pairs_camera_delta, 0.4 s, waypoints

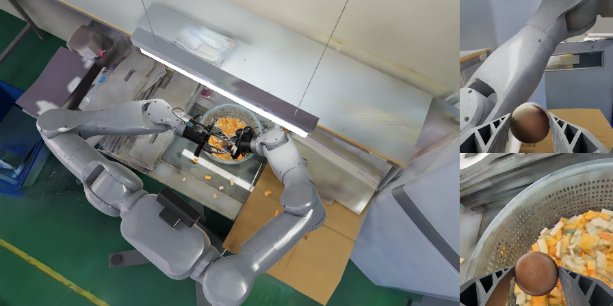R -16 -36 1334, -74 -4 67, 51 -69 52, 33. L 0 -14 1090, 91 42 -2, -41 89 -20, 30. Camera 1373, 1 -30 -95

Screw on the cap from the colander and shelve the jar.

R: position x=+31 y=+18 z=-69 rotation rx=-8.4 ry=-13.6 rz=+21.1 grip=-33 | L: position x=+0 y=+0 z=+0 grip=-30
